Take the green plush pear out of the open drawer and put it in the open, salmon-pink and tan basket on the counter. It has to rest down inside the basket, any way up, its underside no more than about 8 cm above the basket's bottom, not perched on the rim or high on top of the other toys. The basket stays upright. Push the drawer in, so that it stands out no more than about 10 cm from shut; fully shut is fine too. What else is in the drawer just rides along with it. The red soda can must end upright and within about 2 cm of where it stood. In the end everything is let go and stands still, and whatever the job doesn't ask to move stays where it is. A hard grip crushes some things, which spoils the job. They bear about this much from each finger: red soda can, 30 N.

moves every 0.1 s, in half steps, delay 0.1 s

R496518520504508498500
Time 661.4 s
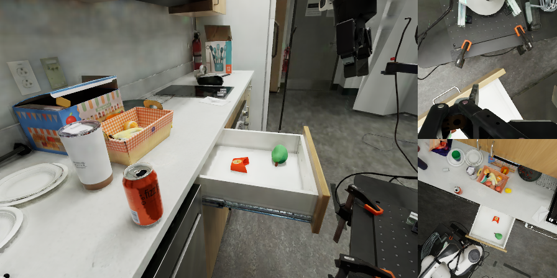C527 R580527362513594469425488434088e652447297

R493536542508516499500
R489554561512522497500
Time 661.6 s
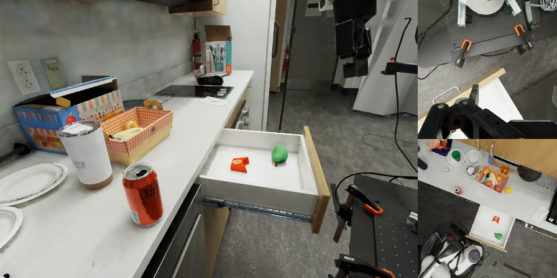C527 R579528363511595470424489436088e652447297

R490566573514526495500
R492570578515528493500
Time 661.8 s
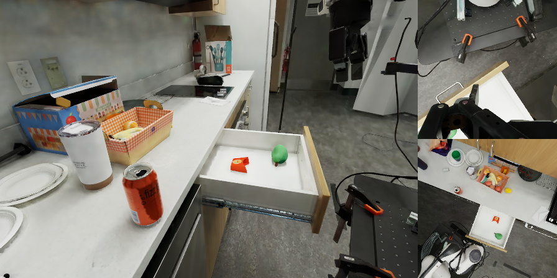C527 R578532368510596473421491440088e650446298

R491572580515530491500
R491570580515530491500
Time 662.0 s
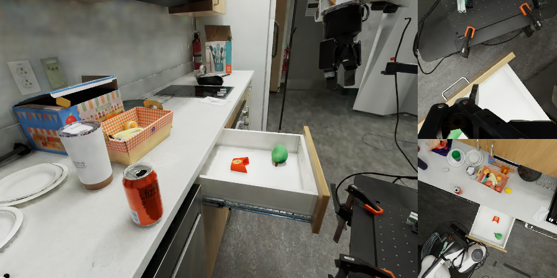C527 R578537373509597476416494445088e647445300

R491570580515530493500
R489568579517528493500
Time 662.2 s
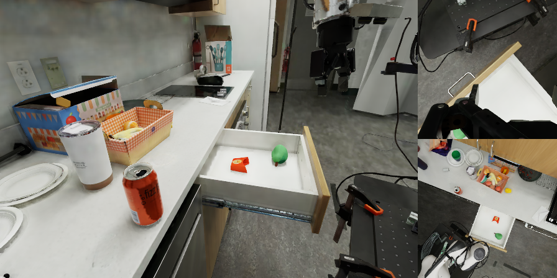C527 R577542378508597479413497451088e644444302

R491568582517528493500
R491568580517528491500
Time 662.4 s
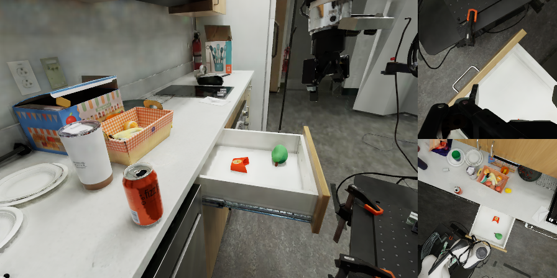C527 R576547384508598482410499457088e641443305

R491568580515530491500
R491570580515530491500
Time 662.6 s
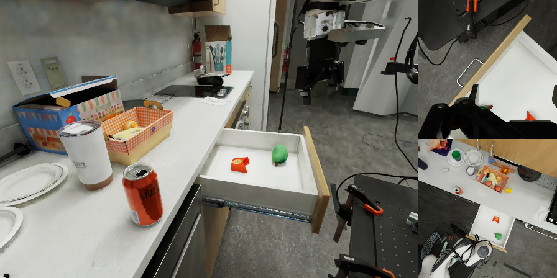C527 R575551389508599485407502464088e637442308

R489570581515530493500
R489568583515528493500
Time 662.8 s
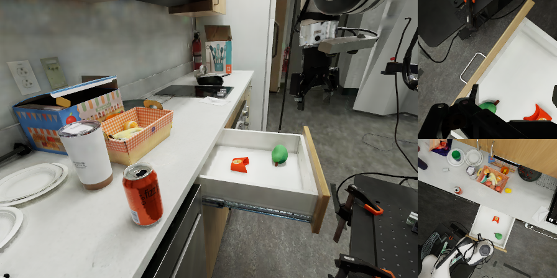C527 R574556394507599488404504471088e634442312

R489568583515528491500
R487566585515530491500
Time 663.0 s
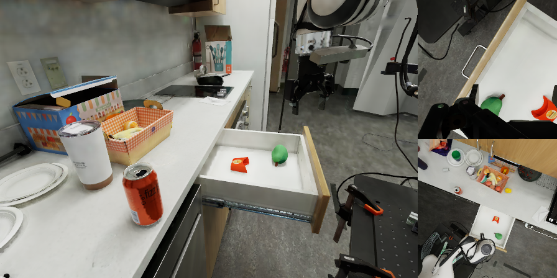C527 R574561398507599491403505478088e630442316

R485566587515530491500
R485566589515530491500
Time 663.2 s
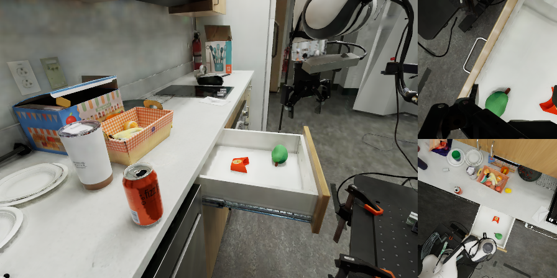C527 R573566403508599494401507485088e626442320

R484568591515528491500
R484570591515528493500
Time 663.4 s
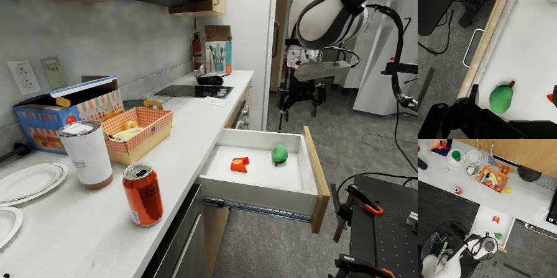C527 R572571408509600497401509493088e622443325

R485570589515528493500
R485572589515528493500
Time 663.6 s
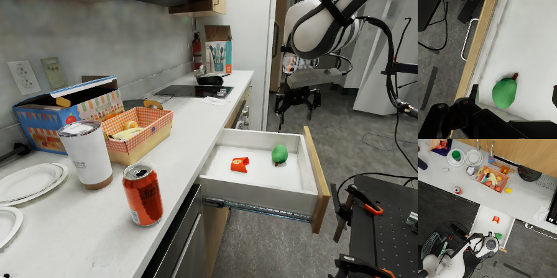C527 R571575414510600500400510500088e618445330

R487572589515528493500
R487574587515528493500
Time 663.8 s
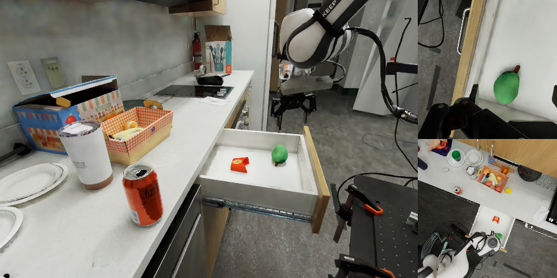C527 R570580418511599503401511507088e614446335

R489576587513528493500
R492556570511520493500
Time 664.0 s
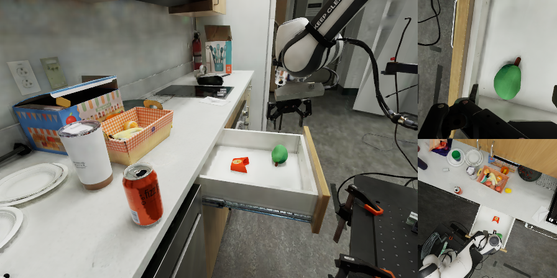C527 R569585423512599505402511514088e611449340

R493554566508516495500
R493548560508516495500
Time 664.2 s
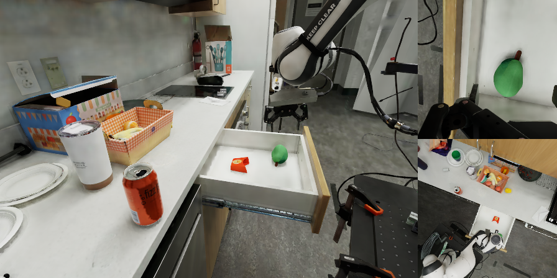C527 R569590427514599506403512519088e607451343

R493546558510516495500
R494534546508512495500
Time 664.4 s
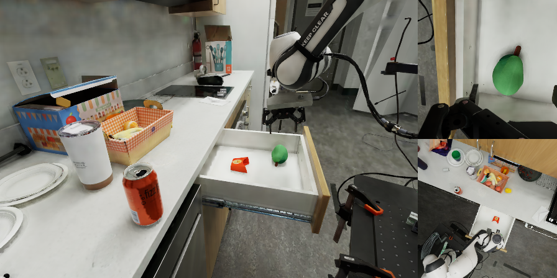C527 R569593430514599507403512523088e605453346

R495534540506508497500
R495530534506506497500
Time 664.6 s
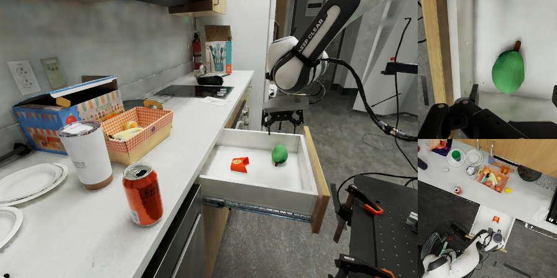C527 R569595431515599507404513525088e604455348

R495528532506506497500
R498526530506504497500
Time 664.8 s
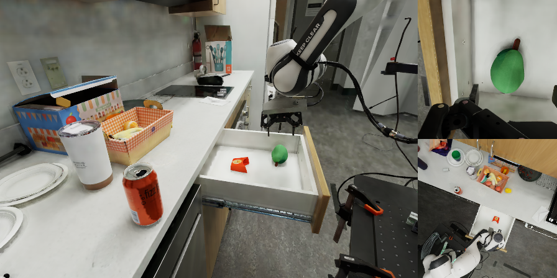C527 R569597433515599508404513526088e603456350

R498524528506504497500
R498522528504504496500
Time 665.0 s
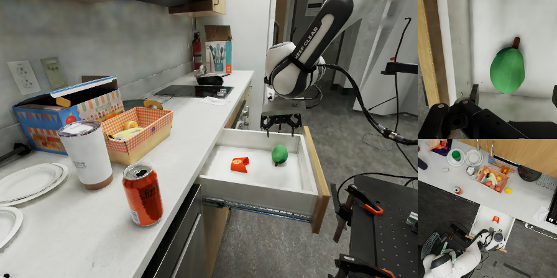C527 R569598433515598508405513527088e602457351

R496522526504504496500
R496520526504504496500
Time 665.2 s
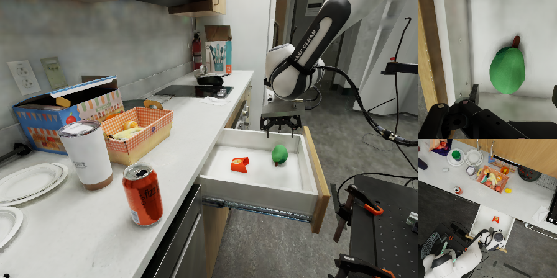C527 R569600434516598508405513528088e601458352

R496516524504504498500
R496512522
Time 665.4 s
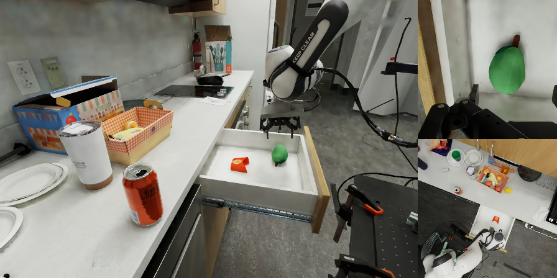C527 R569601435516598508405513529088e600458352

R497508518
R497504516
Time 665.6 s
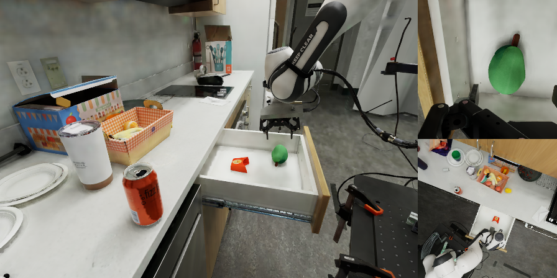C527 R569601435516598508405513529088e600459353

R497504516
R497504516
R497504514
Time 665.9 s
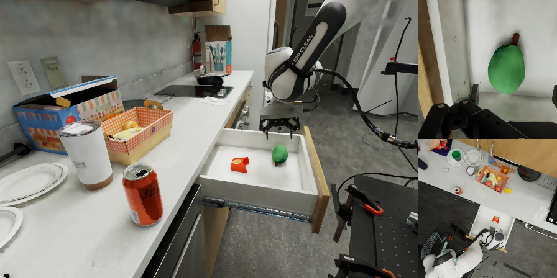C527 R569601436516598509405513529088e600459353

R497504510
R498502504
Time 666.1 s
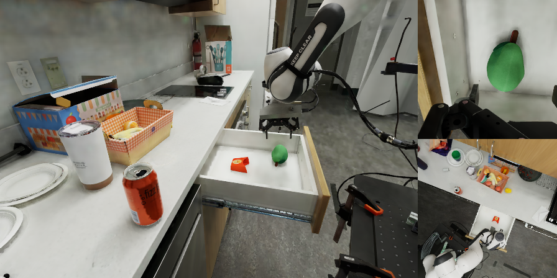C527 R568602437516598509405513530088e599460353

R500502502
hold
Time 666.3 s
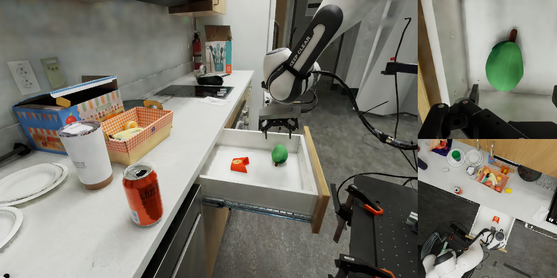C527 R568602437516598509405513530088e599460354

hold
hold
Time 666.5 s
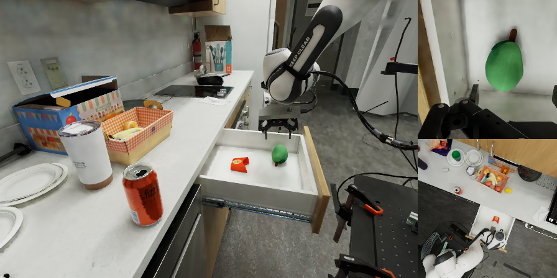C527 R568602437517598510405513530088e599460354

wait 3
R504518500500500498500
R508538503500500496500
R514562505498500494500
R515576507498500494500
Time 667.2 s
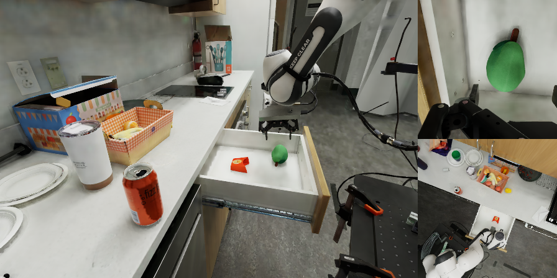C527 R569605437518598510406514530088e598462355

R509564511
R507558513
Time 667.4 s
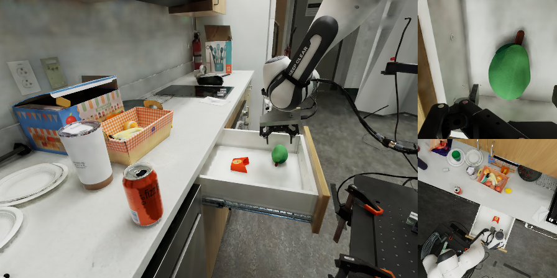C527 R571611437519598509406516530088e596464357

R505550512
R505544510
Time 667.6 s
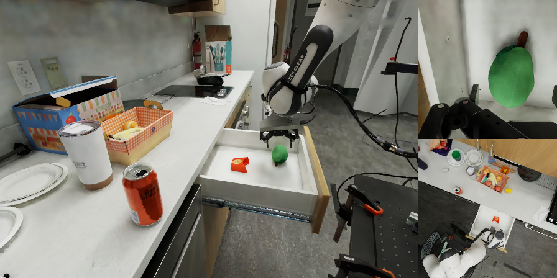C527 R571614438520598509406516530088e594467359

R503534508
R503528508
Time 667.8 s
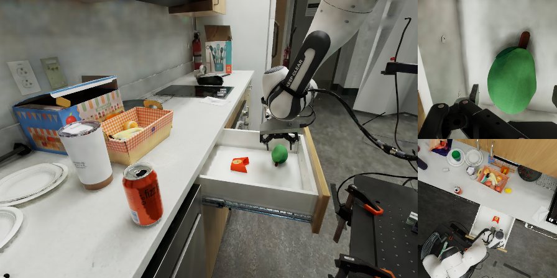C527 R572617438520598509406517529088e593468361

R503524508
R503524506
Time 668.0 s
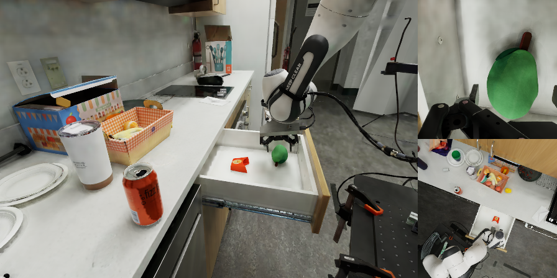C527 R572619438520598509406517529088e592470361

R503524506
R503524506
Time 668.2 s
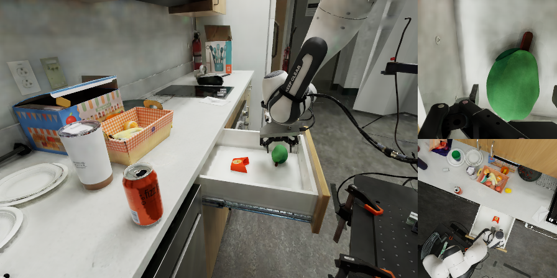C527 R572620438520597509406517529088e592471362

R503524506
R503520506
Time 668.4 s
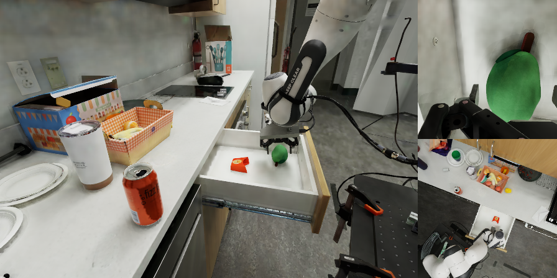C527 R572622439520597509406517529088e591471363

R503514506500500502460
R502510504500500502460
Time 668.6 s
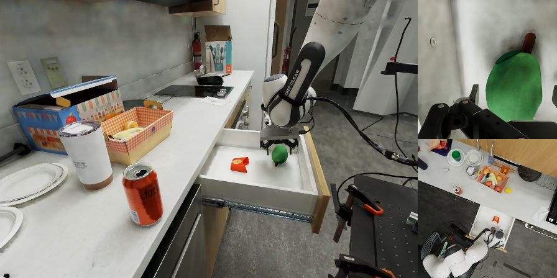C527 R573623439520597510406517529086e591472363

R502506504500500502460
R502504504498500502460
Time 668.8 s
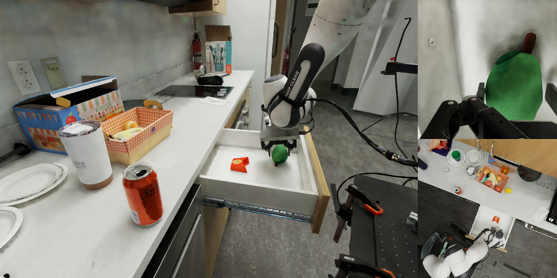C527 R572623439520597510406517529065e591472363

R502504504498502500460
R504504502498500500460
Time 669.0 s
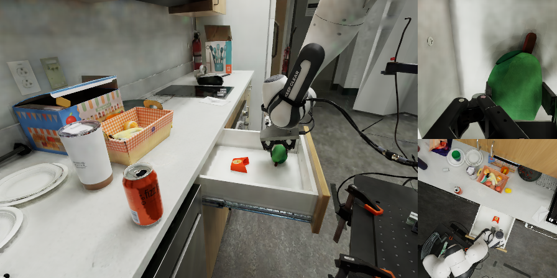C527 R573623439520597510406516529059e591473363

R502504498498500500460
R500504496498500500460
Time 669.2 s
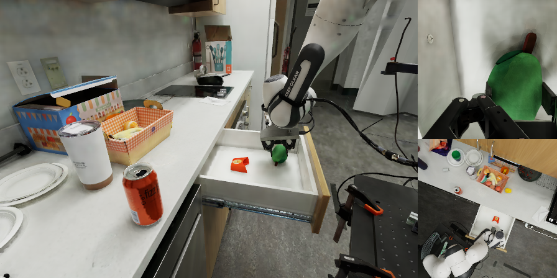C527 R573623440520597510406516530059e591473364

R498502496
R498502496
R498502496
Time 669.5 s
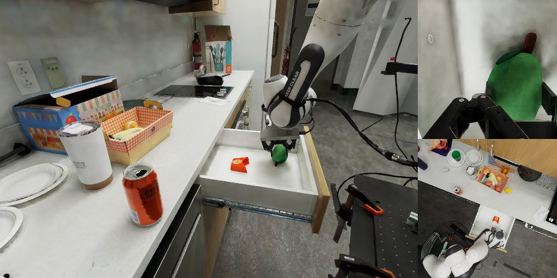C527 R573623440520597510406516530059e591473364

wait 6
R498478498
R496456496
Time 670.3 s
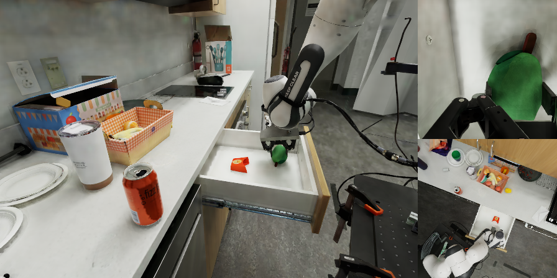C527 R573624440520598510406517529059e591473364

R494428496
R493402493
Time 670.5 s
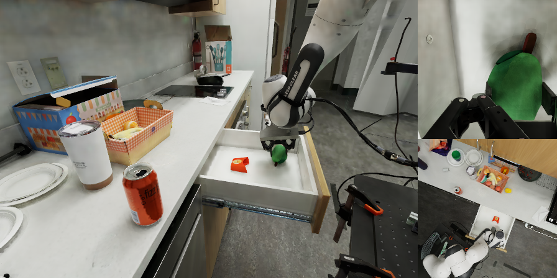C527 R572622440520597509406517529059e592472363

R489382491
R487374487
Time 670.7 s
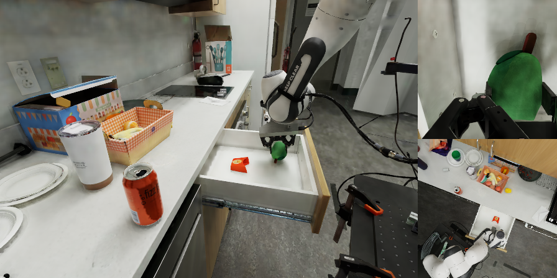C527 R571616441521597509406517529059e593469361

R486374481500498502490
R486378475500496502490
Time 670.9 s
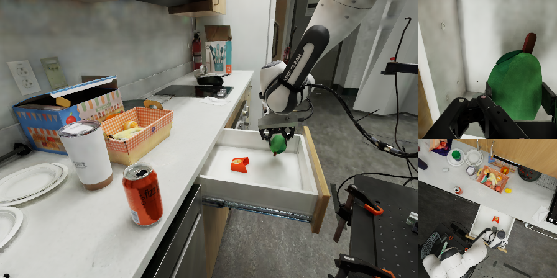C527 R570608441521597509406517529059e595465358

R484384471500494502490
R483388468500494502490
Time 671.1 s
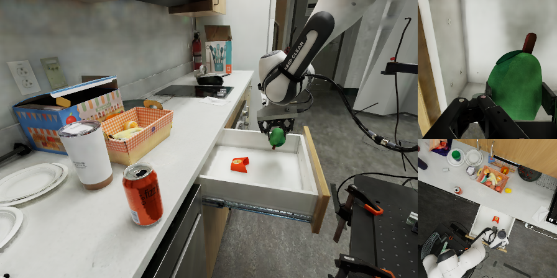C527 R568600441520597510405517528059e598461355

R479390466500492502490
R475392468500490504490
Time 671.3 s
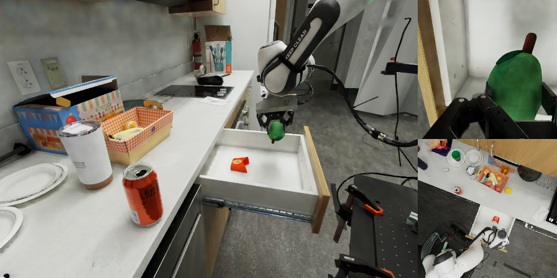C527 R566593440520598510405517526059e600458351

R471394467502488504490
R468396469502486504490
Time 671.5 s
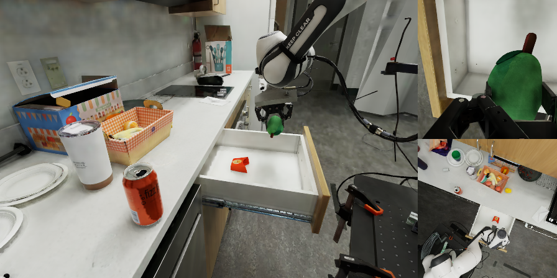C527 R563586440519598511404516523059e601456348

R462400469502486504490
R458402470502484502490
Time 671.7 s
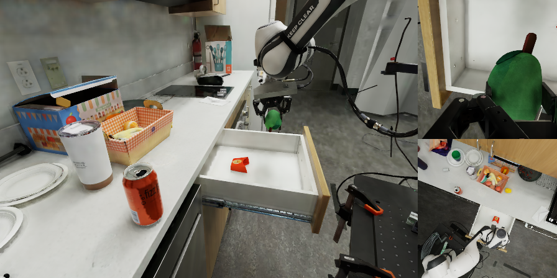C527 R560579438517598512403515519059e603453345

R454406474502482502490
R450408478502480502490
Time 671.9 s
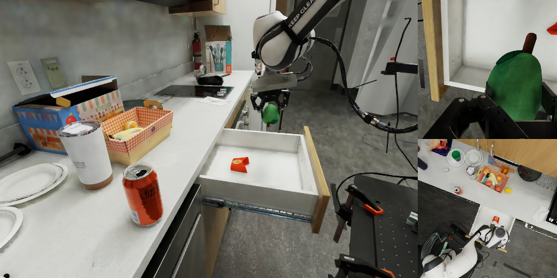C527 R556573437516598513402514515059e605452342

R444412479502478504490
R442416479502476504490
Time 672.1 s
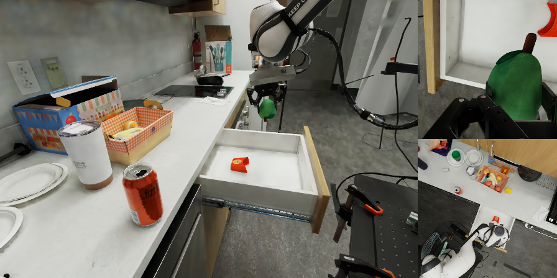C527 R551567436515598514401513509059e606450340

R436420479502476504490
R434422478502474504490
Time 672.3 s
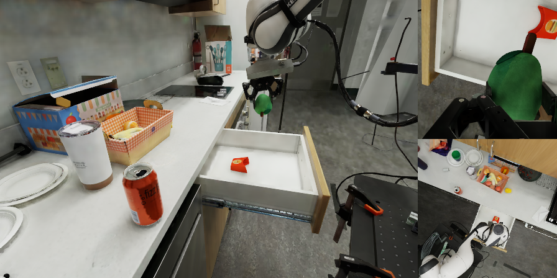C527 R546562435513598516401512503059e606450339

R430428478502474504490
R427430480502472506490
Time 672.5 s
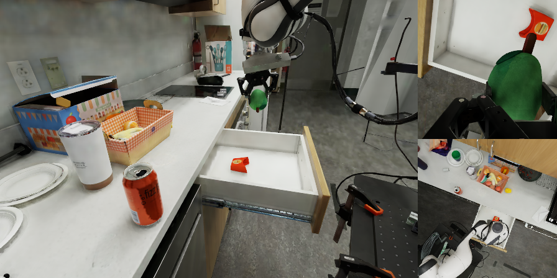C527 R541558433510598517401511496059e606449337

R425436480502470506490
R423438480503470506490
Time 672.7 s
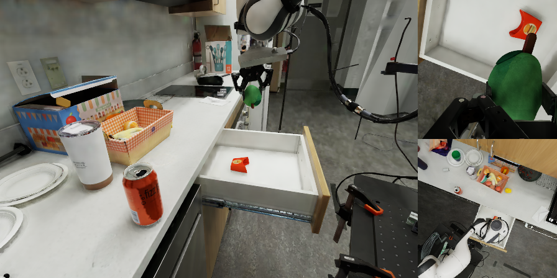C527 R534554432507598518401510488059e606449337

R421442480504468504490
R419444479504468504490
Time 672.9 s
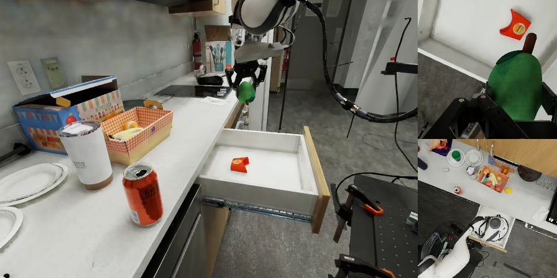C527 R528550431505598520402508480059e605449336

R415448481503468506490
R413454483503468506490
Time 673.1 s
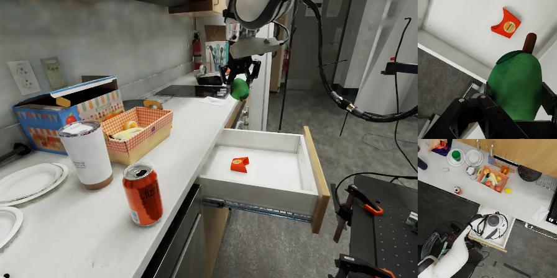C527 R522546429501598521404507472059e604449336

R411460487503466506490
R409464488504466504490
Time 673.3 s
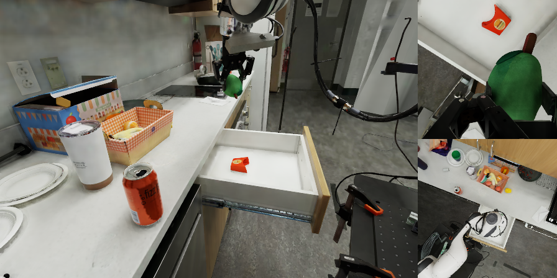C527 R516543427498598522407506464059e603449335

R404468492503466506490
R402468492503466506490
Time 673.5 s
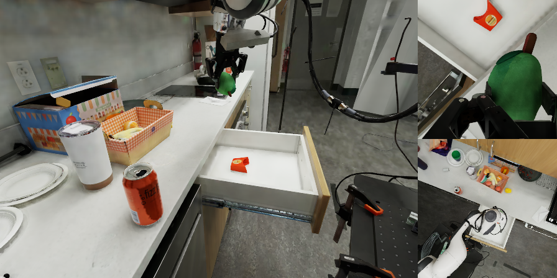C527 R509541426495597522411505455059e602450336

R400470494503466506490
R398472494505466506490
